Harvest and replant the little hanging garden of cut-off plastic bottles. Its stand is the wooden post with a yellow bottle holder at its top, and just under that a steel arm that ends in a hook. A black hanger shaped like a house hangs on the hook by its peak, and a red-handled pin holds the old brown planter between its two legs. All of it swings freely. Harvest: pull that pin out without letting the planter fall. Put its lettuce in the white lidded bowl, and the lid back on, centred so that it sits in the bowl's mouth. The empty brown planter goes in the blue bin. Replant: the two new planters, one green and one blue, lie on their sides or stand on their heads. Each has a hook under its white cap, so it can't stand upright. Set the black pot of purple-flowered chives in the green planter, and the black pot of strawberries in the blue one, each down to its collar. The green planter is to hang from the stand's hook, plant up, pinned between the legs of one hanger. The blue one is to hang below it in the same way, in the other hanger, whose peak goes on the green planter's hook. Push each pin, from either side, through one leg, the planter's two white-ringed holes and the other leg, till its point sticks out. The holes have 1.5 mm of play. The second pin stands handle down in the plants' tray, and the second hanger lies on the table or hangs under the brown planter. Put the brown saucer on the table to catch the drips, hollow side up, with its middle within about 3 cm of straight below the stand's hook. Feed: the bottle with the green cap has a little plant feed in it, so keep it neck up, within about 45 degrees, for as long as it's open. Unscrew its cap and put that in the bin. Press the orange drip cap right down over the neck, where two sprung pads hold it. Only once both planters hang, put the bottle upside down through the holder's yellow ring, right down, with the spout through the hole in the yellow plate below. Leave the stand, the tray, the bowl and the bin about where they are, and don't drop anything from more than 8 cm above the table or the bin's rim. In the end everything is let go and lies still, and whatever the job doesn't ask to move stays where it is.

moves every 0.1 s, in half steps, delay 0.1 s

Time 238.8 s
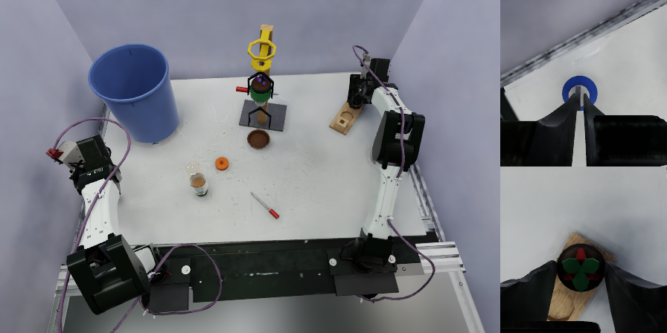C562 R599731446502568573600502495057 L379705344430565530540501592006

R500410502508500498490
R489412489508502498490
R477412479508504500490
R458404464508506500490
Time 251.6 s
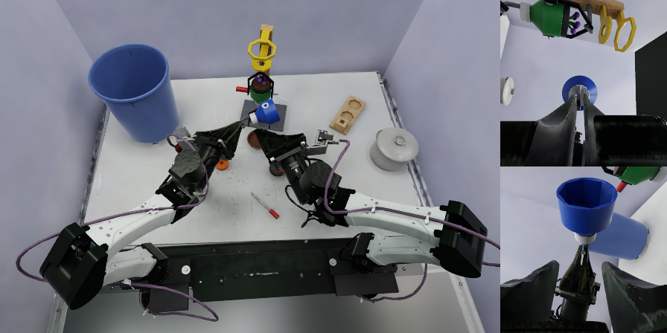C562 R500658356462486591519595523053 L488661367539495592472404507006

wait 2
R493502520498502502500
R484502533
R480502539
R481486543500502506500
R486462537503500512500
R488452533505500516500
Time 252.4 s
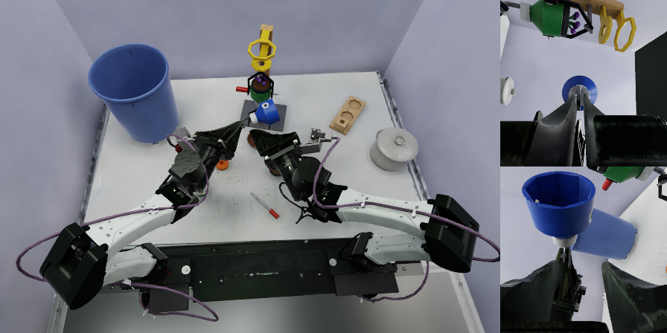C562 R498664361463491592525595520053 L488661367539495592472404507006

R491454525505500516500
R493460524503500514500
R493460524503500514500
R492458528503500514500
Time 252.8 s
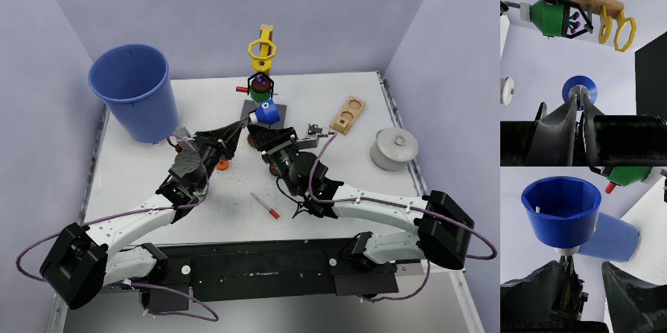C562 R496663363463490592525595520053 L488661367539495592472404507006

R492462530503500514500
R492464528503498514500
R495464520503498514500
R497462516503500514500
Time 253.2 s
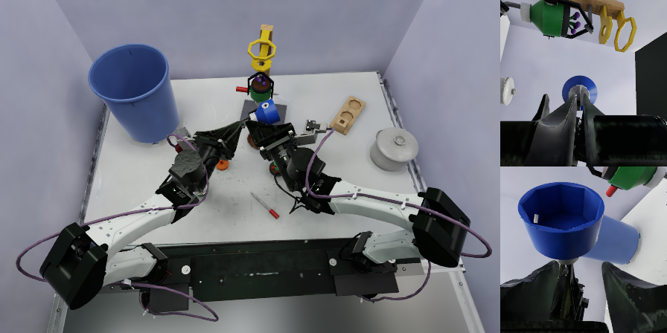C562 R495663366462490592525595520053 L488661367539495592472404507006

R499460514503500514500
R499462512503502514500
R499464512503502514500
R501466512503502514500
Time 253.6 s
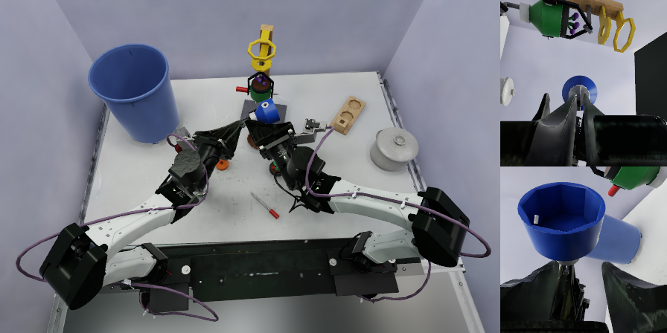C562 R495662366462489592524595521053 L488661367539495592471404506006

R501468512503502512500
R504478508502502508500
R502488502
hold
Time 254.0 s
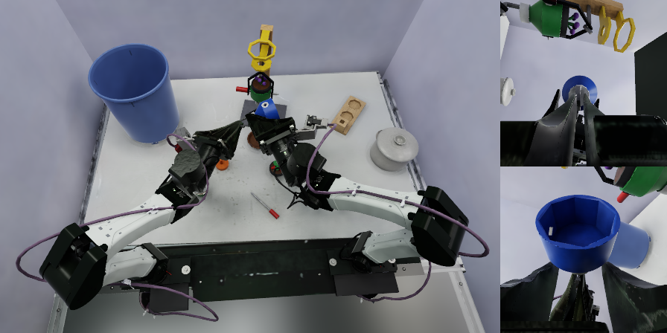C562 R495657368464486592519596522053 L488661367539495592471404506006

hold
hold
hold
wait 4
R500502500500500500460
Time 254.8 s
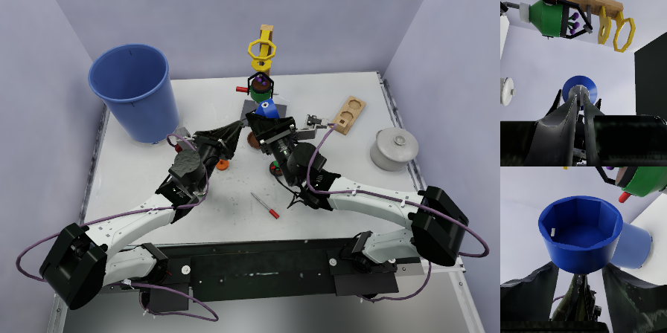C562 R495657368464486592518596522053 L488661367539495592471404507006

R500504500500500500460
R500502500500498500460
R498502500500498500470
R498502500500498500470
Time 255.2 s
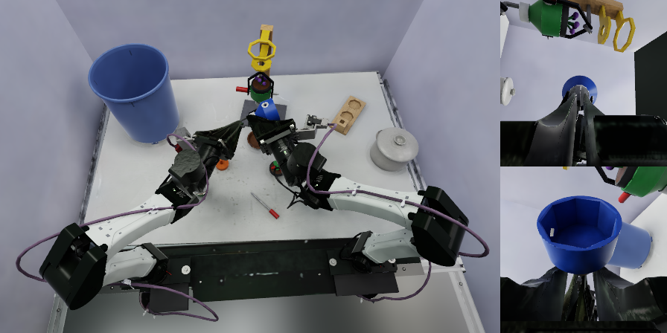C562 R495657368464486592518596522031 L488661367539495592471404506006

R498502500500498500470
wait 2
L500500500500500500520
L500500500500500500520
L500500500500500500518
L500506500
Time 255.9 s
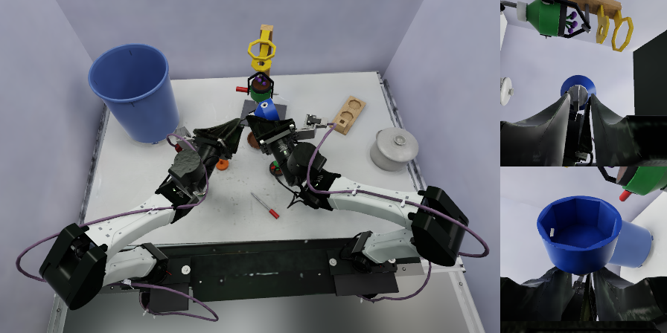C562 R494657367462486591518596522031 L488660367539493592470405506025

R504502502 L500508500
R504502502 L500508500
R504502502 L491510479
R504502502 L482512457
L473518440
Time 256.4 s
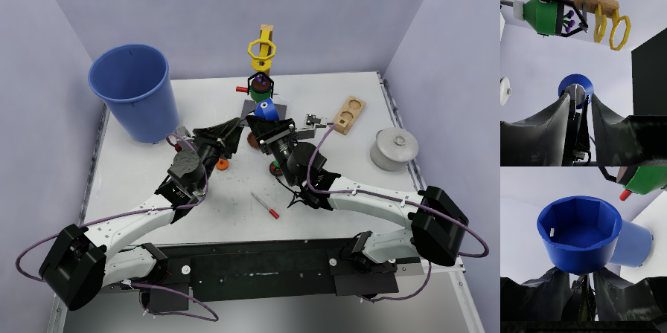C562 R494657367462486591517596522031 L488659365539492592470405505025

R504506502 L470532436496498504500
R504508502 L474534456494496506500
R504508502 L483552479489494511500
R522516499507498482490 L498568502489496523500
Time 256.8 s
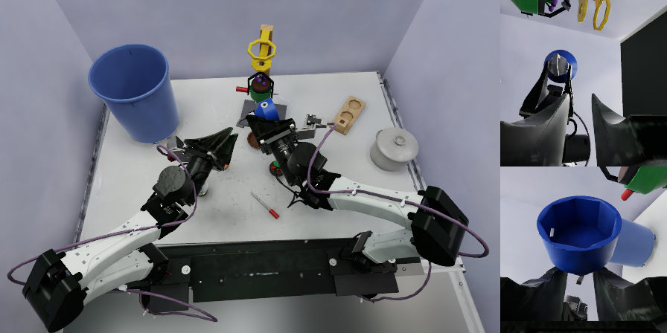C562 R495657368462486591517596522031 L484653355541486590465406501025

R540526498516492471490 L507578510488500531500
R558532495524488459490 L517584515493508544508
R561514487532480460490 L527586516497516554508
R553498479538474460490 L531588520500520562510
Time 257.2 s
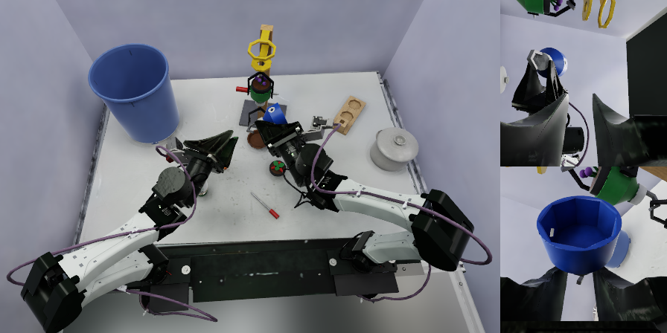C562 R502667370461490592532592523031 L485656354543489589472404501030

R548494475540470460490 L533584518504522564505
R544498474540470458490 L535570514506524562509
R542498472543468456490 L535564512511526561506
R542498472543468456490 L533564512511526561509
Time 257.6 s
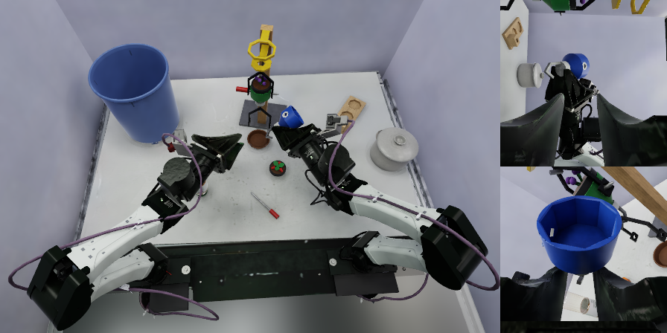C562 R515674370451490586549579537031 L490665357555500584500400500042

R542502472543466454490 L531570512511526561506
R542506470541466454490 L529572512509526561509
R540512470541466452490 L527574512509526561506
R538520468539466450490 L525576513511524561509
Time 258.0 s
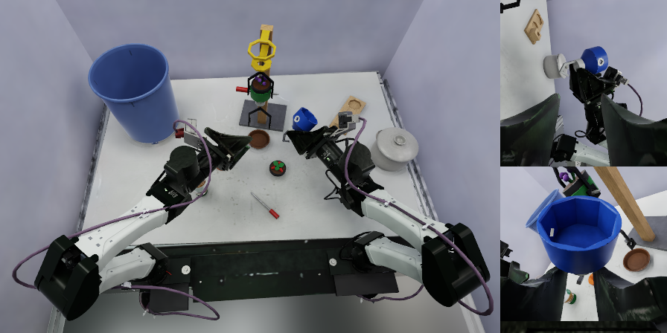C562 R525677370442489581559563551031 L495670358563508577521402493050

R538524470537466450490 L523580513511524561506
R540526470537466450490 L521584513511524561508
R542526472537466450490 L519584513509524561505
R542528470537466448490 L519584513511524561509
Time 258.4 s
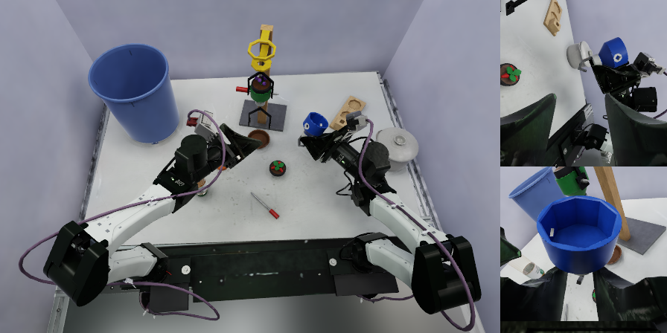C562 R535683369433493574565542563031 L499676360569520570542411484059

R542530470537464448490 L519586511511526561506
R540532470537464448490 L520590509509526561509
R542532472537464448490 L520592507509526561505
R521520477528470464490 L520594503509528561509
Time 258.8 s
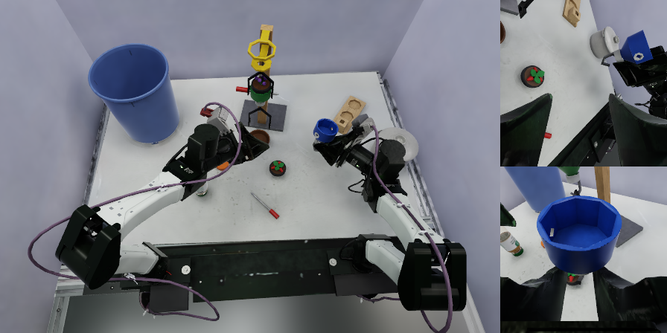C562 R546689368426501567566517573031 L503684363569533564560425473069

R503506480519476477490 L520594501509528561505
R487490485513480489490 L518596503509528561506
R486484491510486493490 L516596503509526561500
R490480495508490494490 L512598505511526561500
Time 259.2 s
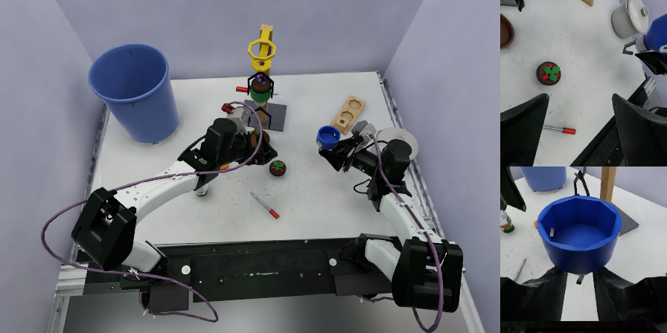C562 R549694366421505561561505579031 L508693364568546557571442460076

R492478498508490496490 L508600506511524561500
R492478498508492498490 L506602508510524563500
R494484498506494500490 L505602510510524563500
R496492498 L504598508511522561500
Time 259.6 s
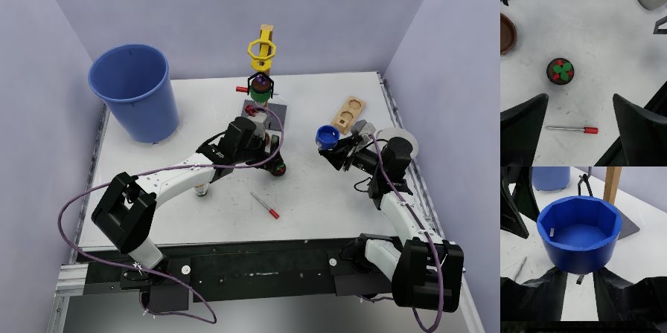C562 R549692366419505558558502581031 L513703366563558551577463448077

R498494500 L498592506509520555500
R498494502 L492582504507516548500
R500494502 L486562501506510536500
R500496502 L484554503504508532500
